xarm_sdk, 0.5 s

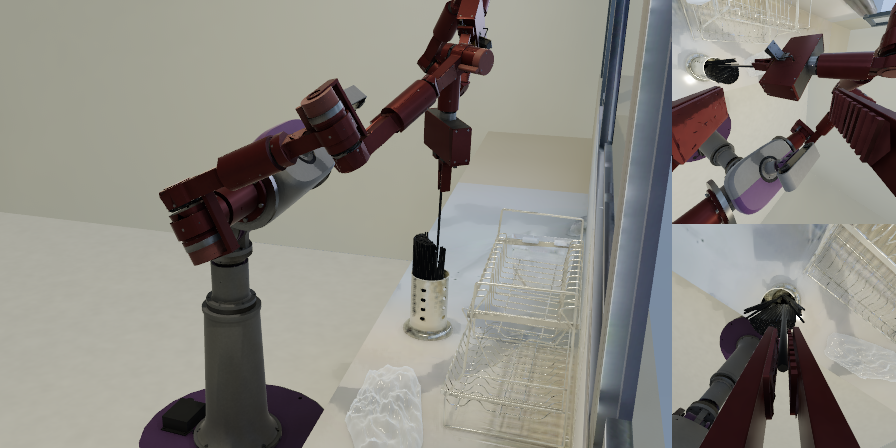R 574 -12 383, -2 8 -100, 60 -79 -8, 6. L 561 170 622, 1 -77 -64, 0 -64 77, 71. Base. Camera 988 -1718 923, -35 87 -34, 93 37 0
right.set_servo_cartesian([574.3, -12.4, 382.8, -175.4, -1.8, 37.2])
right.set_gripper_position(53)
left.set_servo_cartesian([560.9, 170.2, 621.9, 130.0, -0.4, 0.3])
left.set_gripper_position(654)
base.move(0.0, 0.0, 0.0)

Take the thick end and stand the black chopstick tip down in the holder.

right.set_servo_cartesian([571.3, -10.6, 353.5, -175.3, -1.7, 37.3])
right.set_gripper_position(41)
left.set_servo_cartesian([561.0, 169.9, 621.9, 129.9, -0.4, 0.3])
left.set_gripper_position(662)
